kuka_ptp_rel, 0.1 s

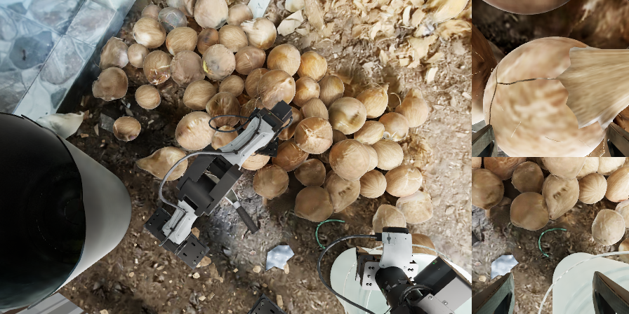R joints -1 85 96 -80 -12 -37, 311 -181 401, 35 20 -91, 60 -80 5, 61. L joints -2 127 89 -58 0 -32, 381 194 126, -11 0 -99, 50 -87 -5, 81. Camera 200 129 1099, 12 10 -99, 63 -78 0

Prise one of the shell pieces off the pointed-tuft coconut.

R: PTP_REL {A1 1.51, A2 1.03, A3 -0.26, A4 0.47, A5 -0.97, A6 -3.67}
R: GRIP(60.2)
L: PTP_REL {A1 -0.33, A2 -3.06, A3 0.27, A4 -1.96, A5 1.35, A6 3.09}
L: GRIP(39.8)
